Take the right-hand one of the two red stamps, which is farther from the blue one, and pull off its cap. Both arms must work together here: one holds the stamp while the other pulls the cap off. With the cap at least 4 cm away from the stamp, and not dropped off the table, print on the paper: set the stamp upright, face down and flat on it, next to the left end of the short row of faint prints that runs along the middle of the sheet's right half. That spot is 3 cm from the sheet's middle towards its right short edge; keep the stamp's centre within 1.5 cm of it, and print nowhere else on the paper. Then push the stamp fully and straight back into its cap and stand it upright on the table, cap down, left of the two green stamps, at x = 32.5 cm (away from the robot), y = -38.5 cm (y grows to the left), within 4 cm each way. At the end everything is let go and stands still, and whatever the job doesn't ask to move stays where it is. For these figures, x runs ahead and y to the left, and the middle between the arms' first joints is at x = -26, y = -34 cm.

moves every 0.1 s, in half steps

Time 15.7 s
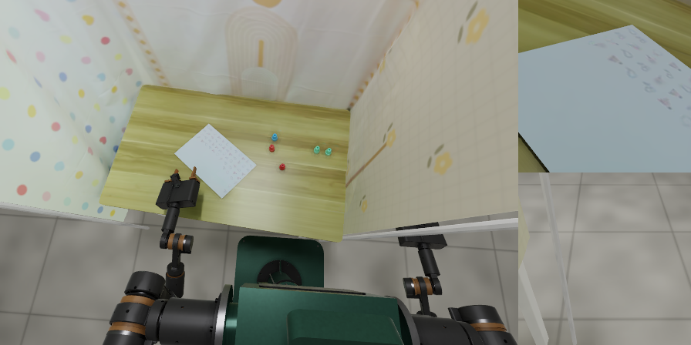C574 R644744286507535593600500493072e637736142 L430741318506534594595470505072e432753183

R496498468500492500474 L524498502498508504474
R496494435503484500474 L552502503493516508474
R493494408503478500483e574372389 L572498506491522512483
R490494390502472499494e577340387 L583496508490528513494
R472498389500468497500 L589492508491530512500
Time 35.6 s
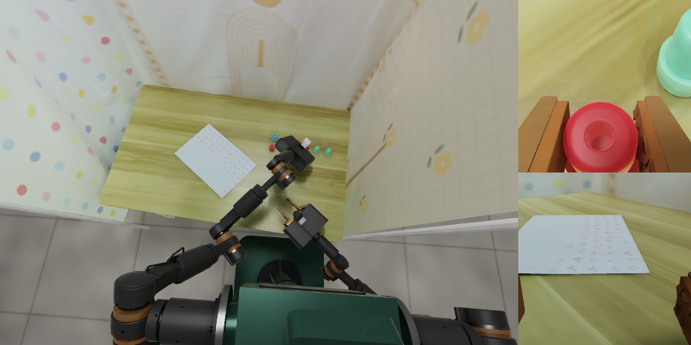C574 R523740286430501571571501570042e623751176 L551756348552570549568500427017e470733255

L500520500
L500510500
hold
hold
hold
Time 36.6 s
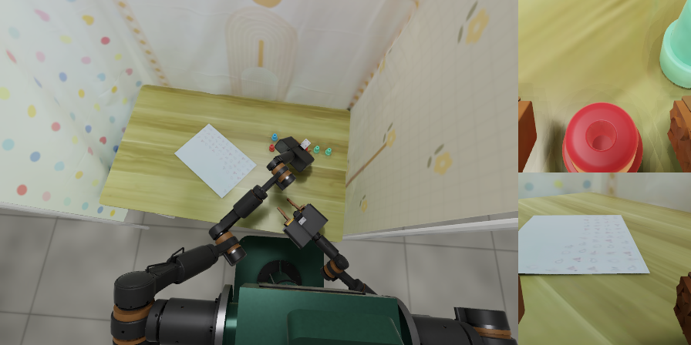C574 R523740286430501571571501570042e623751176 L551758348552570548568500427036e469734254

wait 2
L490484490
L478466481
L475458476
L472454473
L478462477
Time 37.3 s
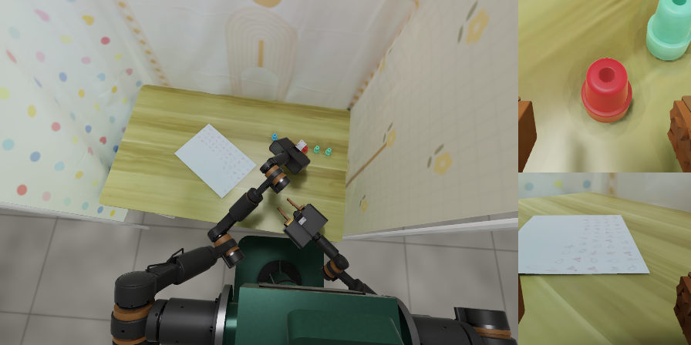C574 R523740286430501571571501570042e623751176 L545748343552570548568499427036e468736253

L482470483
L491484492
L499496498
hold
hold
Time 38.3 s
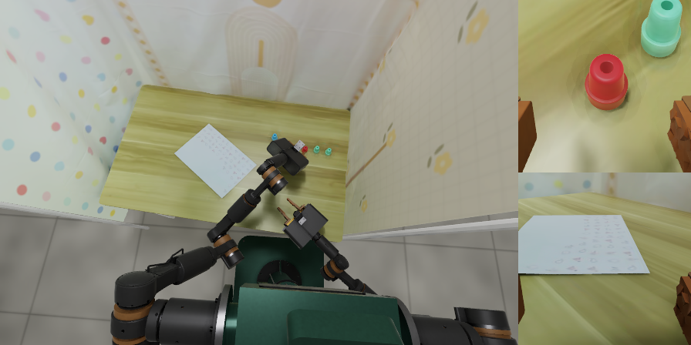C574 R523740286430501571571501570042e623751176 L543745341553570549568499427036e468736252

hold
hold
hold
hold
hold
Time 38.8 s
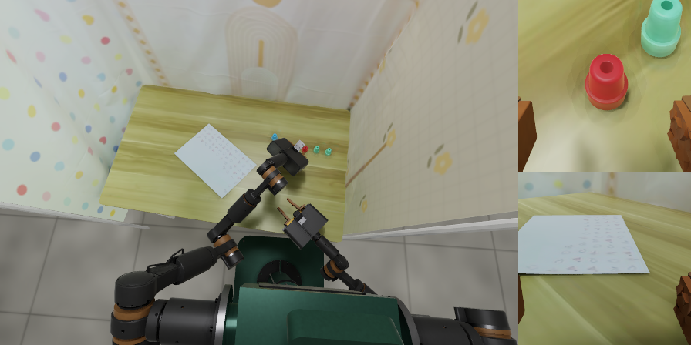C574 R523740286430501571571501570042e623751176 L543745341553570549568499427036e468736252

done
